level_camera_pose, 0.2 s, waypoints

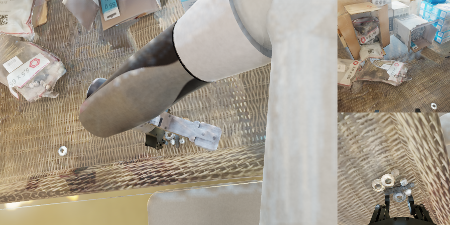R -213 698 155, 0 100 0, -33 0 -94, 34. L -660 489 97, 26 58 77, 95 0 -32, 69. Camera 711, -27 92 27, 96 28 0
R447675289500600500467500406034 L335622274526558577595500468069

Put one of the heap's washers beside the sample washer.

R447675289500600499467499406029
